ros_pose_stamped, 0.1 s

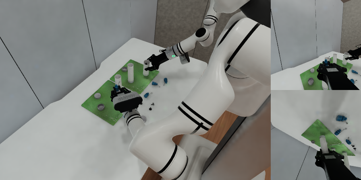R 392 -118 106, 71 31 -63, -60 74 -30, 31. L 393 148 159, 81 -57 -17, -58 -82 0, 19. Camera 22 571 747, 37 -57 -73, -84 -54 0
right_pose: {position: {x: 0.3919, y: -0.1181, z: 0.1058}, orientation: {x: -0.358, y: 0.830, z: 0.001, w: 0.427}}
right_gripper: {position: 0.0315}
left_pose: {position: {x: 0.3932, y: 0.1476, z: 0.1594}, orientation: {x: 0.729, y: -0.229, z: 0.614, w: 0.196}}
left_gripper: {position: 0.0193}

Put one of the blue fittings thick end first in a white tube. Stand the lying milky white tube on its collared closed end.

right_pose: {position: {x: 0.3904, y: -0.1169, z: 0.1052}, orientation: {x: -0.236, y: 0.873, z: 0.065, w: 0.422}}
right_gripper: {position: 0.0214}
left_pose: {position: {x: 0.3976, y: 0.1449, z: 0.1562}, orientation: {x: 0.717, y: -0.238, z: 0.624, w: 0.199}}
left_gripper: {position: 0.0073}
